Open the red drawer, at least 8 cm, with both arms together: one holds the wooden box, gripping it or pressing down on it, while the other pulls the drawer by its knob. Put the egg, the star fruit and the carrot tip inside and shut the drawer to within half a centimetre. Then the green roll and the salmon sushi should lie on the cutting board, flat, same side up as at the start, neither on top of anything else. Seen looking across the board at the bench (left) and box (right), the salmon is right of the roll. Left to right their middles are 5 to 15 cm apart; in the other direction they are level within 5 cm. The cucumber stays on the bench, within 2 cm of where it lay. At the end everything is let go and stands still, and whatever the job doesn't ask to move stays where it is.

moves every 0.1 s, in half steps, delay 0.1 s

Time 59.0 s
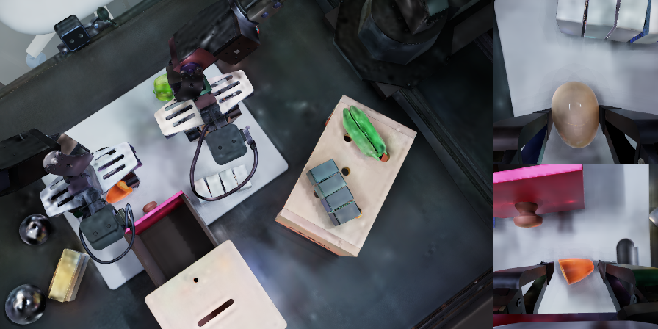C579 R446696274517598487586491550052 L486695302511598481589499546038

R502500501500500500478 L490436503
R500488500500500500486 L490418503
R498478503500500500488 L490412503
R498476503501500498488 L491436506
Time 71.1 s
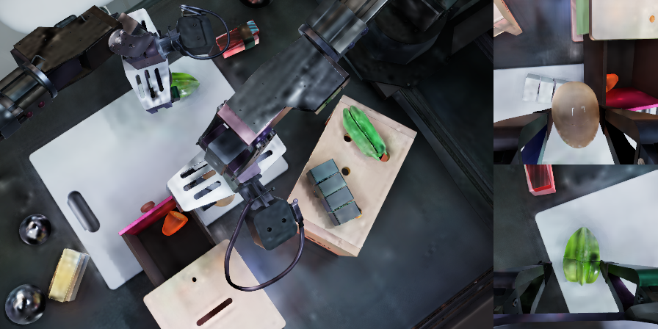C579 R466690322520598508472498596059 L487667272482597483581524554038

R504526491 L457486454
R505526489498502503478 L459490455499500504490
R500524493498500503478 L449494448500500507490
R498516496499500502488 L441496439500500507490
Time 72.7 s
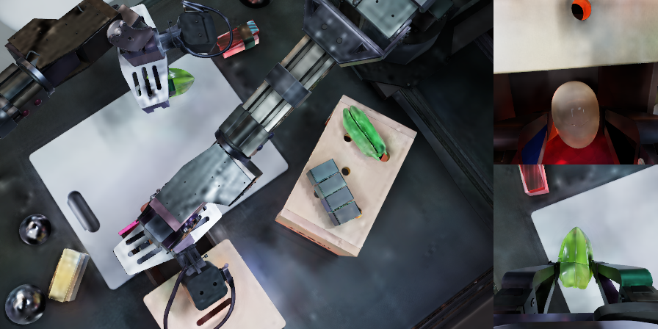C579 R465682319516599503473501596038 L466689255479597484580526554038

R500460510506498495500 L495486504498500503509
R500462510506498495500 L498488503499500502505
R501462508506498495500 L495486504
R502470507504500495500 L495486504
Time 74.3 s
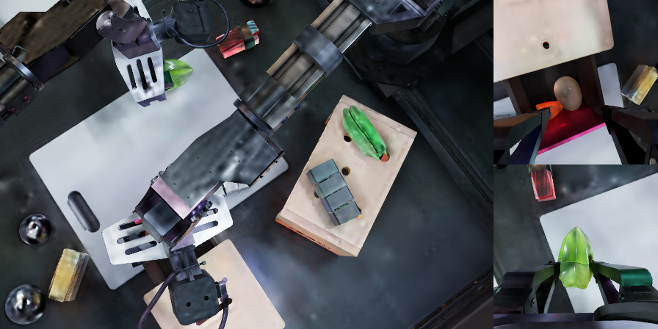C579 R465677320519598506473500596038 L471667253476595479592529526048

L537478463478536499500
L539482464480536500500
L538482466480534500500
L540486465480534500500
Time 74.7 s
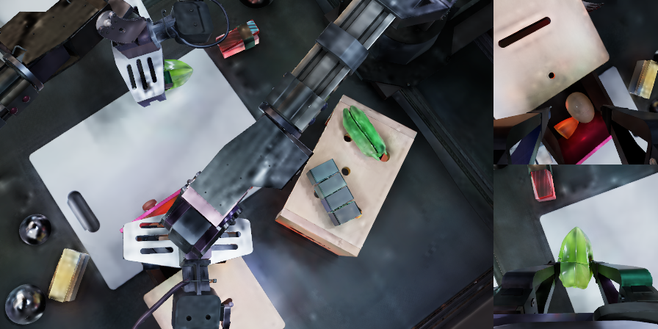C579 R465677320519598506473500596038 L477666249472593475596528499048

L538484466480534500500
L538486466480536500500
L539486464480536500500
L539486464480534500500
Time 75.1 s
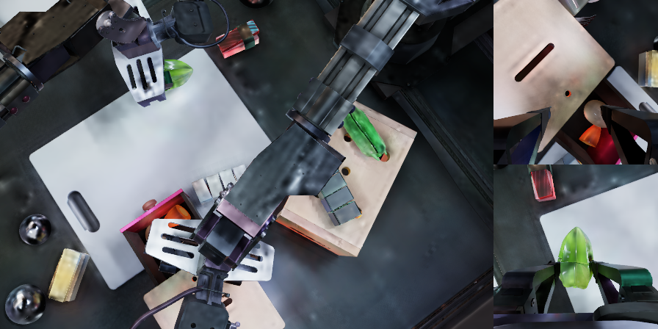C579 R465677320519598506473500596038 L482665244467590472592524471048

L539486464479534502505
L538486466479534502505
L538490466482534501500
L538488466482534501500
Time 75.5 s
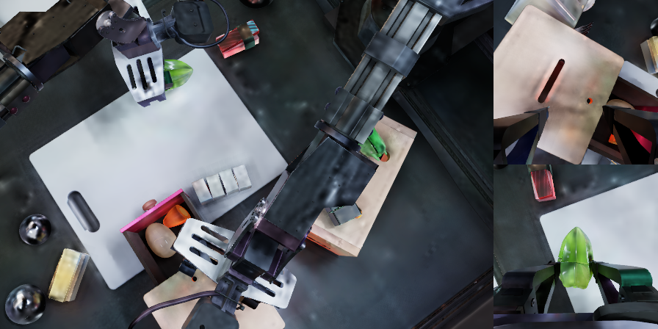C579 R465677320519598506473500596038 L488665239462587470582517446052

L538490466482534501500
L538490466480534503500
L538492466480532503500
L538496466482532501500
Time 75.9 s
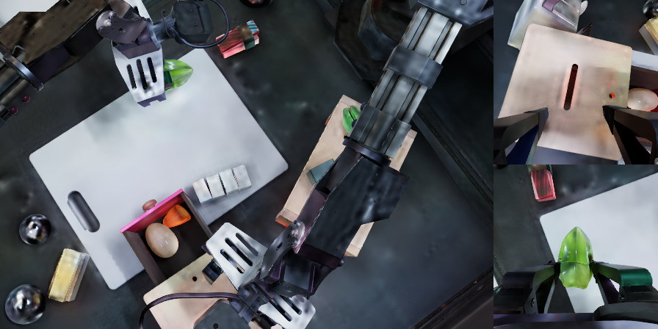C579 R465677320519598506473500596038 L493665235456585470568510428052

L536506467482532501500
L535514469482532501500
L525518476492518501500
L516526485499506502500
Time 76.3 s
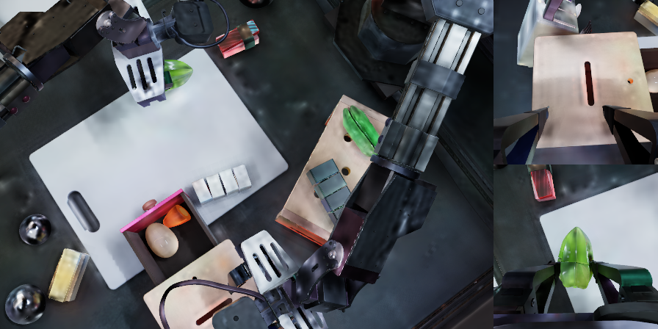C579 R465677320519598506473500596038 L499666231450582470549498413052

L507530490
L506532492
L506530492
L506524492
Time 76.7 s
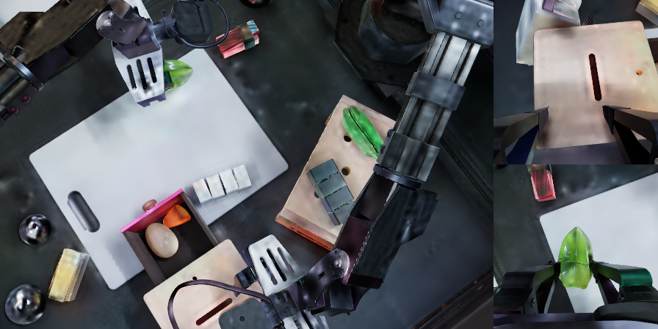C579 R465677320519598506473500596038 L499669230450582471548498412052

L506522492
L508522493
L506524495
L506528495
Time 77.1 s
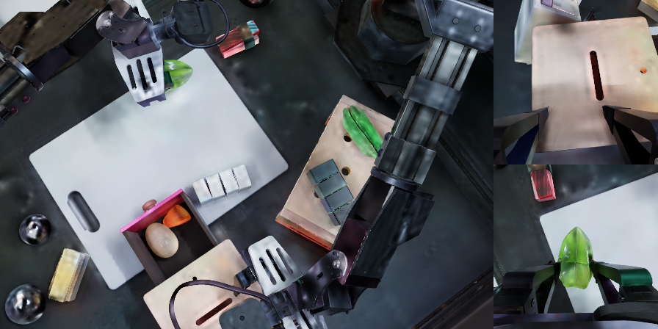C579 R465677320519598506473500596037 L499671230449581470548498412052

L508526496
L508526499
L510526500
L510526500
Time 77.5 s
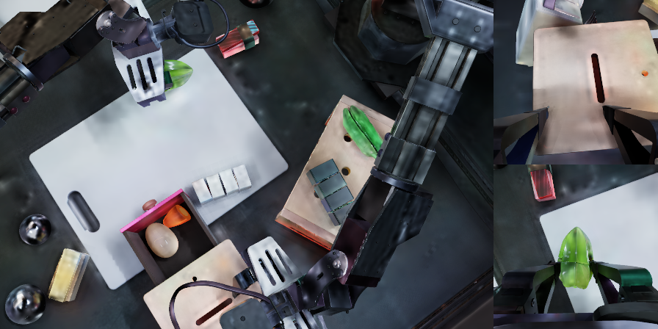C579 R465677320519598506473500596037 L499671230449580470549498413053

L510526500
L510526500
L510528500
L508524499
L510526500
L510528500
L510526500
R500502500500500500490 L510526500
L510526500
R502500501500500500493 L510526500
R502500501500500500493 L510526500
R499498502500500500493 L510526500
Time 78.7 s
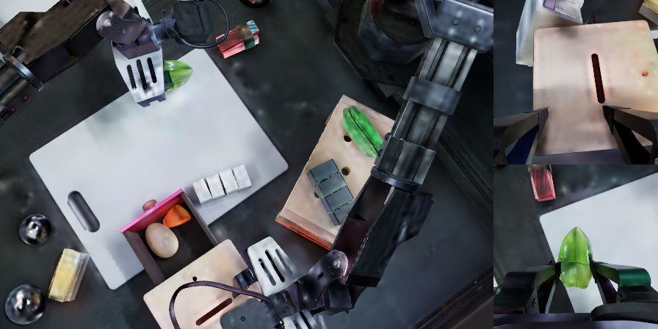C579 R465677320519598506473500596036 L499671230449580469549498413053

L511526498
L510526500
L511526498
R502500501500500500504 L511526498
L511526498
R502500501500500500490 L510526500
L510526500
R502502501500500500504 L510526500
L510526500
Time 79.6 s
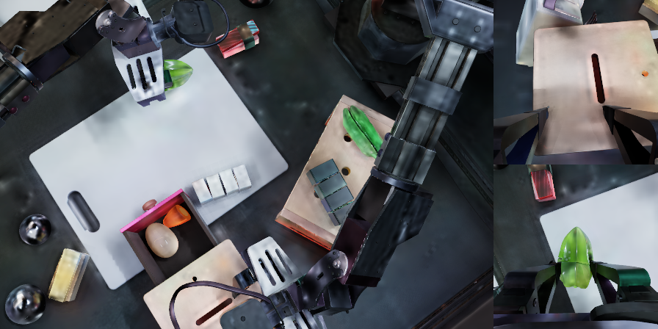C579 R465677320519598506473500596035 L499671229449580469549498413053

L510526500
R500484497503508500500 L510526500
R499464494504518498500 L511526498
R503438482507530498500 L510526500
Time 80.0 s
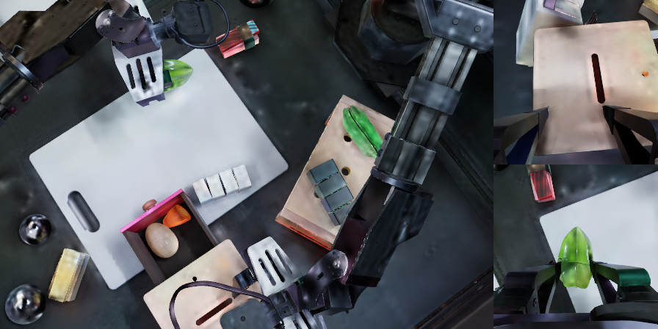C579 R465677319518598505478499597035 L499671229449580469549498413053

R505416474511536495500 L510526500
R507416460512540494500 L510526500
R509428447512540494500 L510526500
R507452430508540496500 L511526498
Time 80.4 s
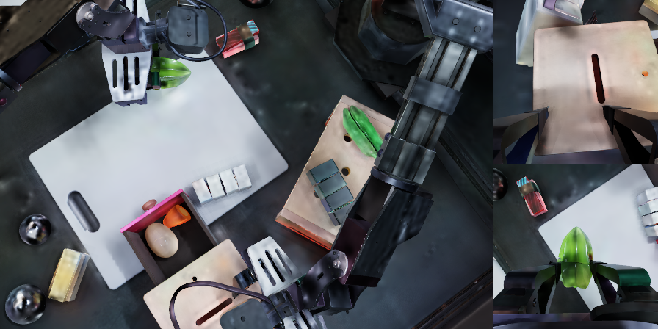C579 R466664315522597507501493600035 L499671229449580469549498413053

R507464423508542496500 L511526498
R507478416508540496500 L510526500
R508486412508538496500 L509526502
R506492435504526498500 L510526500
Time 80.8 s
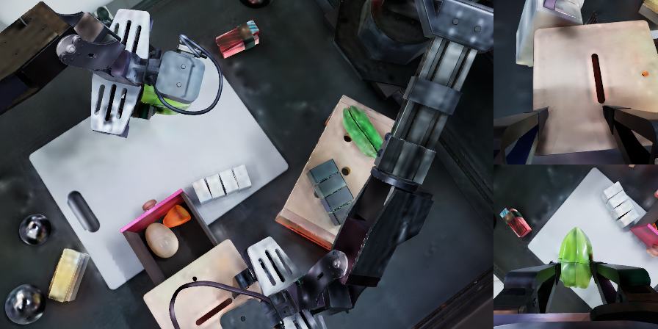C579 R468659301526596506527487596035 L499671229449580469549498413053

R503500435504526498500 L510526500
R503506428506530499500 L510526500
R503502438504524498500 L510526500
R508502429504526498500 L510526500
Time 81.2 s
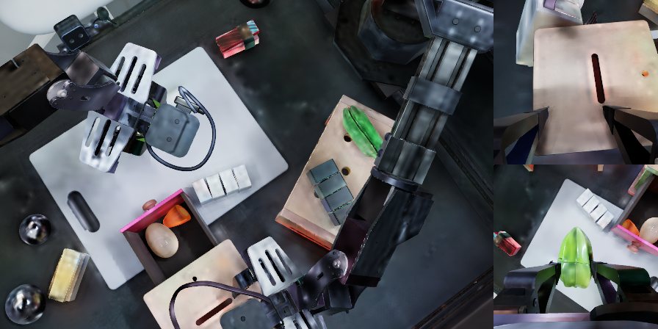C579 R469658292528596505540484590035 L499671229449580469549498413053

R504506424506530499500 L510528500
R500506436504526498500 L510526500
R505508429504528498500 L510526500
R504510421504530498500 L510526500
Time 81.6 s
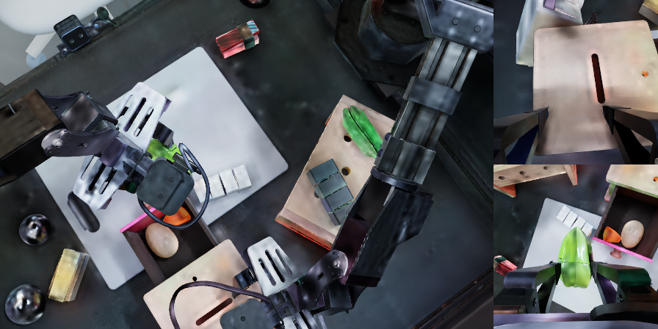C579 R470658281530595504555479581035 L499671229449580469549498413053

R502512437503524500500 L510526500
R505514429503528500500 L510526500
R503520425506532499500 L510526500
R502516440503524500500 L510526500
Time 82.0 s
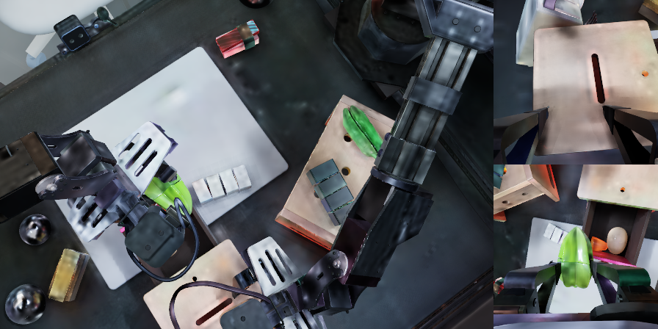C579 R471658269533595502570475567035 L499671229449580469549498413053

R504538444503526500500 L510526500
R502558447504530501500 L509528502
R497552460503522502500 L510526500
R500562473499512502500 L510526500
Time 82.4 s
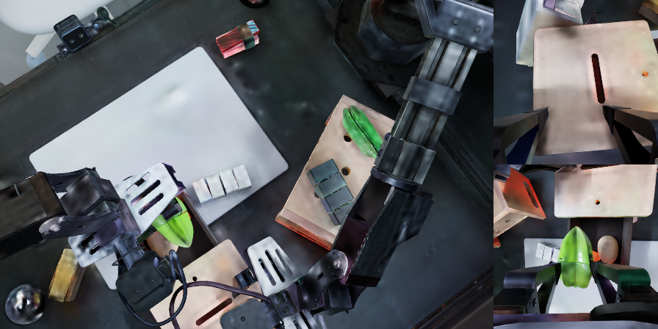C579 R473663261534594500579472555035 L499671229449580469549498413053

R499576484 L511526498
R498576489 L510526500
R501584486496500505500 L510526500
R504590481495500506500 L510526500
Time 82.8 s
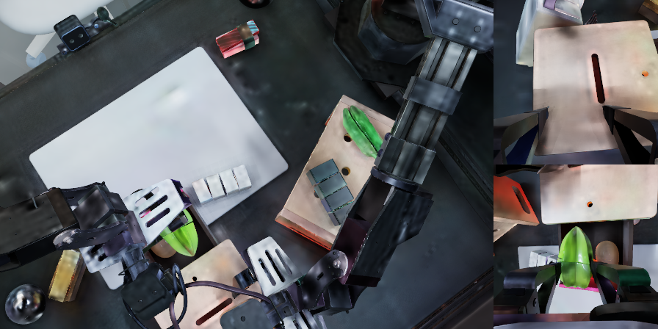C579 R474672259536593500580469552035 L499671229449580469549498413053

R507582473495500506500 L510526500
R511566468495500506500 L510528500
R505546474496502505500 L510526500
R497534483496500505500 L510528500
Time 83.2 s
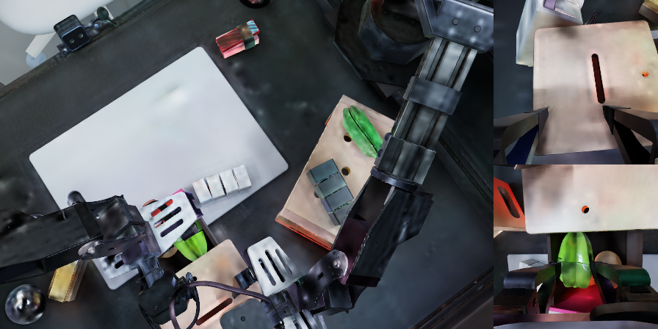C579 R477679256536593500581470551035 L499671229449580469549498413053

R490528490495498506514 L510526500
R489526492495498506513 L510526500
R490524493495498506508 L513526499
R492524494496498505500 L510526500
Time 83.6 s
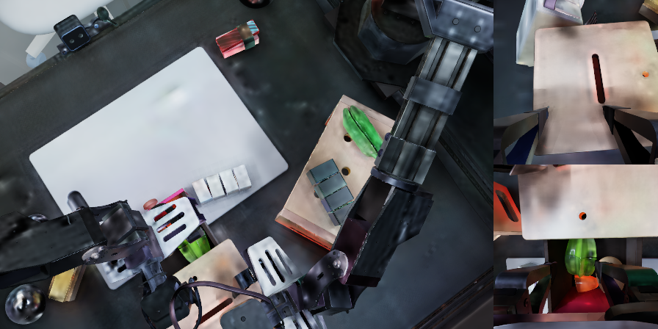C579 R477681255535594499581470550046 L499671229449580469549498413053

R492518494 L510526500
R494514495 L510526500
R495486496 L510526500
R496462499 L510526500
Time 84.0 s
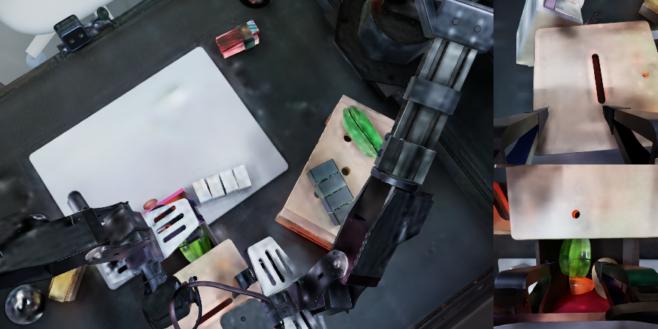C579 R476683255534594498581472552046 L499671229449580469549498413053

R496418499 L510526500
R499376502 L510526500
R485394524489504495500 L510528500
R467434548476504495500 L510526500
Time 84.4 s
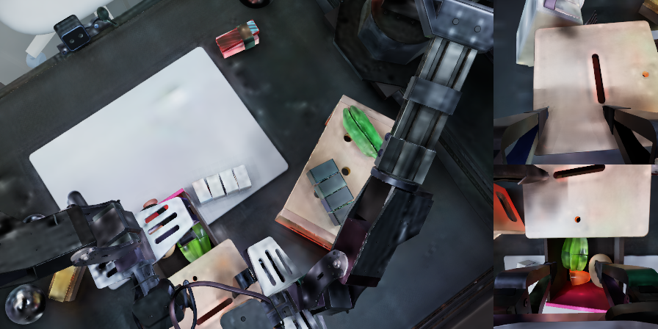C579 R474670253531595494582476551046 L499671229449580469549498413053

R465464554478500493500 L510526500
R462480559473500493500 L508526499
R461492556468504494500 L510526500
R470494547472504494500 L510526500
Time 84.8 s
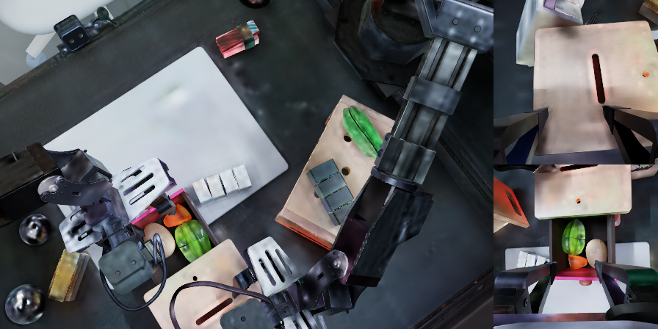C579 R466667263533592477583483554046 L499671229449580469549498413053

R471506546471502496500 L510528500
R478514536469504495500 L510526500
R482516531474504495500 L510526500
R487518525479502495500 L511526498
